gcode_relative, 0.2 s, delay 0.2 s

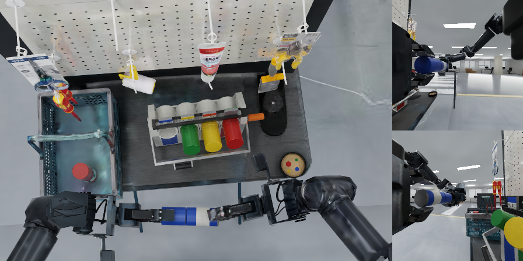R 374 -32 263, -17 99 1, -1 1 -100, 63. L 380 66 257, -6 -100 2, 0 -2 -100, 44. Camera 280 4 1603, 22 -1 -97, -4 -100 0

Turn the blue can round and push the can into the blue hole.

T1 G91 G1 X2.2 Y-12.0 Z0.7 A0.0 B0.0 C0.0 S63.6
T2 G91 G1 X0.0 Y0.0 Z0.0 A0.0 B0.0 C0.0 S0.0
